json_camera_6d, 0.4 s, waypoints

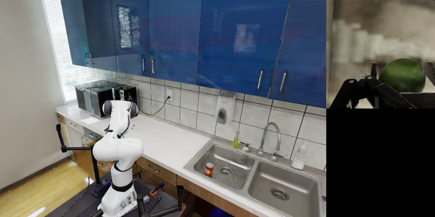R -436 472 1619, 4 89 46, -93 -14 35, 75. Camera 1080, 0 -93 -37
{"arm": {"position": [-0.436, 0.472, 1.619], "rotation": [-0.373, 0.441, -0.816, -0.927, -0.143, 0.346], "gripper": 0.075}}

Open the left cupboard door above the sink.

{"arm": {"position": [-0.376, 0.349, 1.545], "rotation": [-0.396, 0.441, -0.805, -0.915, -0.119, 0.385], "gripper": 0.075}}
